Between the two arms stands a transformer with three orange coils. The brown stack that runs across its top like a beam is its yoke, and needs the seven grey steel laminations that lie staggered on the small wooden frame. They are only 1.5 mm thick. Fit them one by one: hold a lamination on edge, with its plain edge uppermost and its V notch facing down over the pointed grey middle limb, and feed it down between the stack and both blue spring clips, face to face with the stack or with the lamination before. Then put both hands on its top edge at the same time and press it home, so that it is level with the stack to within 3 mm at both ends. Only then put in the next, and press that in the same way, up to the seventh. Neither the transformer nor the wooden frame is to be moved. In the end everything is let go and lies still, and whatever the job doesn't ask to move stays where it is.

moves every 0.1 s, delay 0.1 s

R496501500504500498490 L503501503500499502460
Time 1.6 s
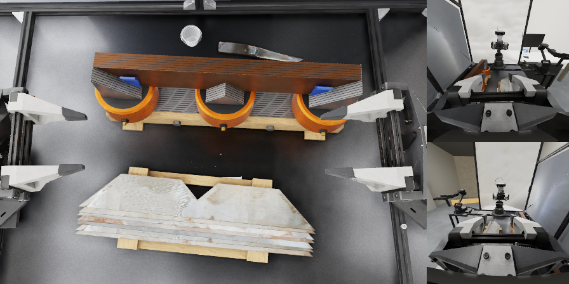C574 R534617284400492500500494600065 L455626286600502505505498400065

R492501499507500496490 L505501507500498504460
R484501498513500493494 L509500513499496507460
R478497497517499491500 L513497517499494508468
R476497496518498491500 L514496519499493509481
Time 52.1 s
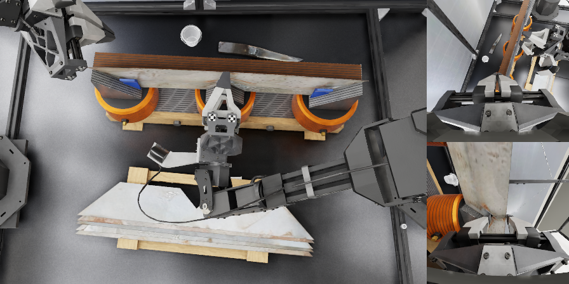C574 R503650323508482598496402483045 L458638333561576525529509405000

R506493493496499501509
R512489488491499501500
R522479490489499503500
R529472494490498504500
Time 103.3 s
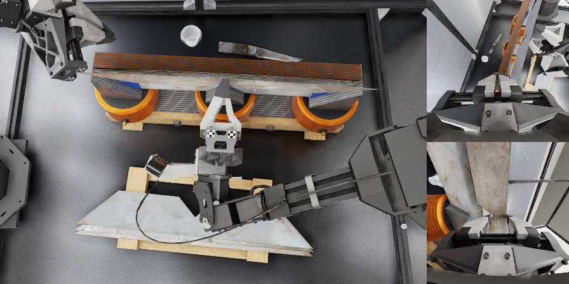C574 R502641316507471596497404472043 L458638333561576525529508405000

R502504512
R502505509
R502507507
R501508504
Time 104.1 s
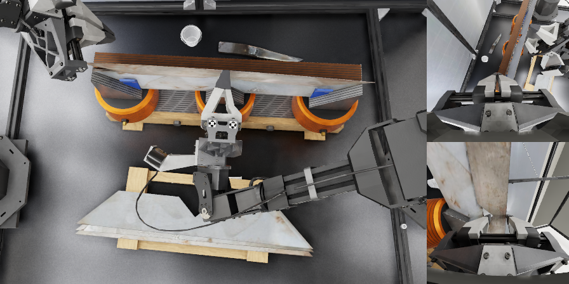C574 R502642320508472596500404472043 L458638333561576525529508405000

R501521502498500496490
R501521503496500496490
R501522503495500496490
R501519502496500496490
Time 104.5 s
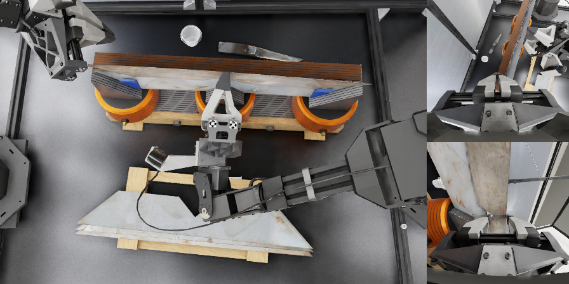C574 R502644320508475596501403474043 L458638333561576525529508405000

R501518502495500497490
R502518502493500497490
R502516502494500497490
R502512501497500498490
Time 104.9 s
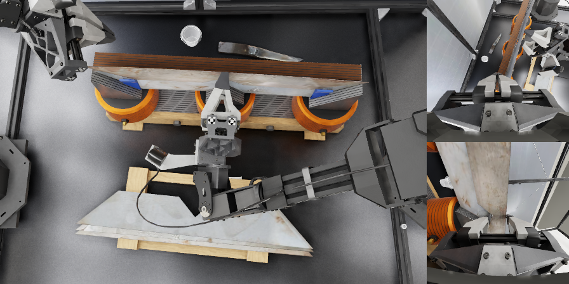C574 R502647321507479598500402479043 L458638333561576525529508405000

R502511500498500497490
R502510500498500497490
R502510500498500497490
R502510500499500497490
R502509500
R502508500
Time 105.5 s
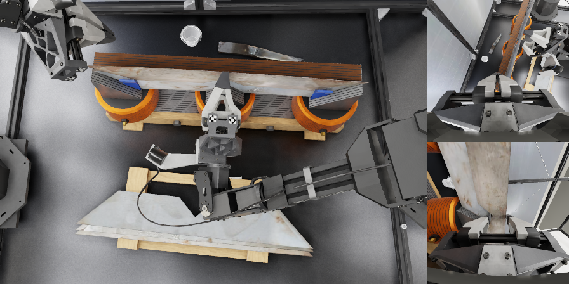C574 R502648322507481598500402481043 L458638333561576525529508405000

R501507500
R501505500
R500504500
R500503500
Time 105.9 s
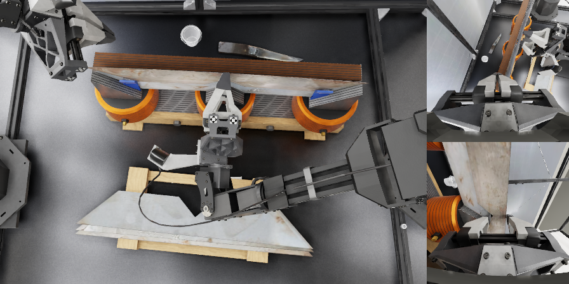C574 R502649322507482598499402482043 L458638333561576525529508405000

hold
hold
hold
hold
R500498499500501500514
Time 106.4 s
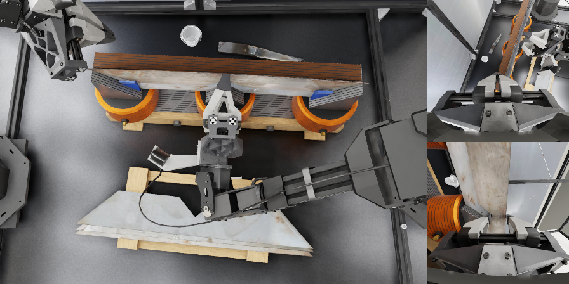C574 R502650322507482598498402482043 L458638333561576525529508405000

R500496499500501500513
R506492493495500501509
R511487488491499502500
R521477489490498503500
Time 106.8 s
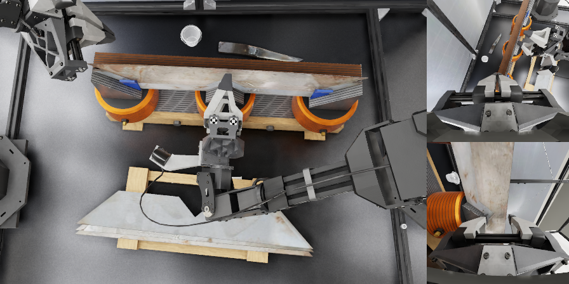C574 R504651321508485599495401485055 L458638333561576525529508405000

R529470494491498504500
R534468499492499504500
R525476500494499503500
R525478500494499503500 L500501498
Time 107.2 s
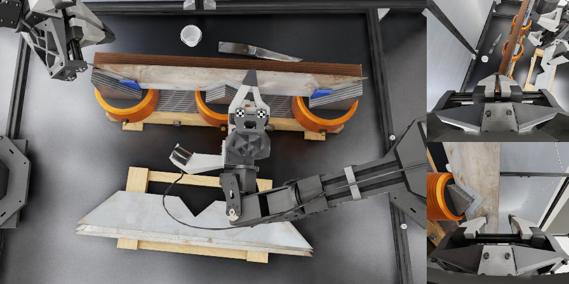C574 R514644320508496600496400496055 L458638333561576525529508405000

R529478500493499502500 L500501497
R534474500492499503500 L500503494
R525480500494499503500 L500503494
R526484501494498503500 L500505492
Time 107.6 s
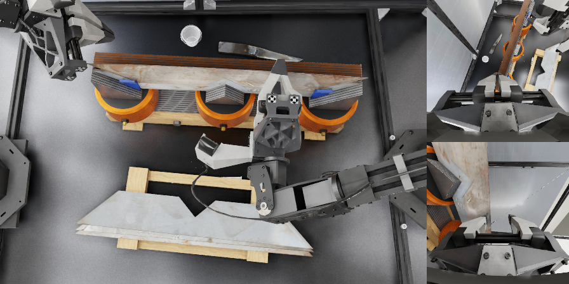C574 R524638320508504600496400504055 L458638333561575526529509405000

R531485502493498502500 L499506492
R536484504492499502500 L500506491
R524487502495499503500 L500505492
R525489503498499503500 L500507491
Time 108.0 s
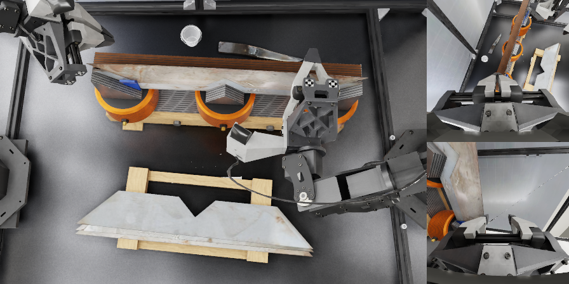C574 R536634322508513599497401513055 L458639332561575526529509405000

R531490504 L499507489
R523492503 L499506491
R517494502 L500506490
R517496503 L499508490
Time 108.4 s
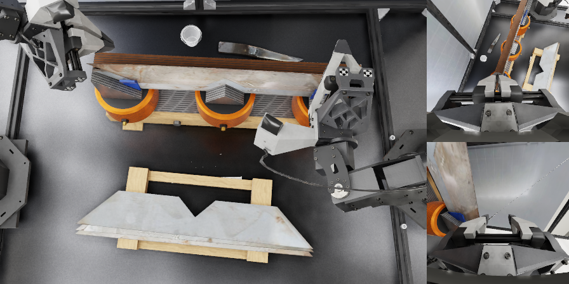C574 R545632323508514599498401514055 L458639330561575526529509405000

R515499503 L499509488
R510501502 L499509488
R505505501 L500511491
R502507500 L500515494
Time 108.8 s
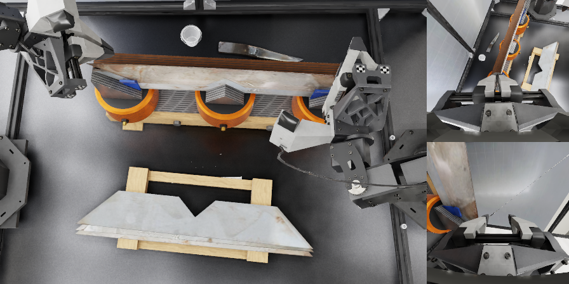C574 R550632324508514599498401514055 L457641327561575526529509405000

R500510500 L500518495
R498513500 L500521496
R497516499 L500522496
R496517499 L500524496
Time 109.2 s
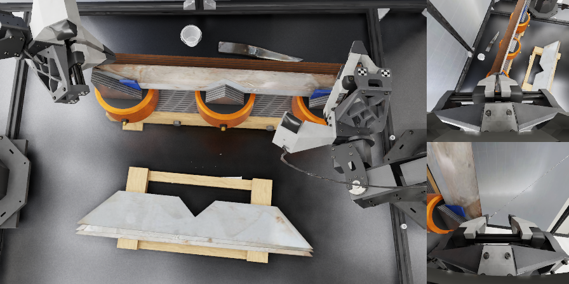C574 R552636324508514599499401515055 L457645327561574526530509405000

R496511499 L500519496
R497511499 L500519496
R497511499 L500519496
R497511499 L500519496
